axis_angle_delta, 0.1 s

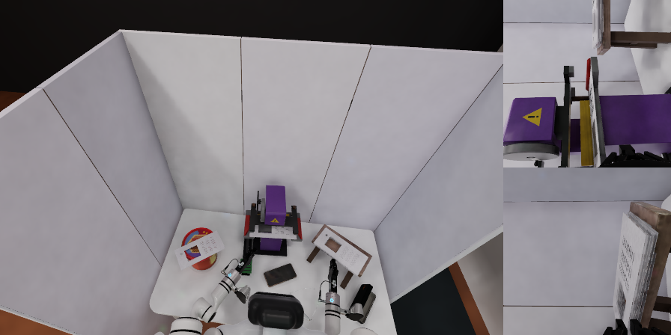R 367 -291 225, 99 -16 1, 1 0 -100, 12. L 410 62 209, 83 -55 -5, -4 3 -100, 0. Camera -96 63 1319, 68 3 -73, 6 -100 1

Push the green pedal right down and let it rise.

right position: -2.0 3.3 0.1; rotation: -0.02 0.13 0.99 3.3; gripper: 1.2
left position: -1.1 1.9 -4.2; rotation: 0.58 0.62 -0.52 12.5
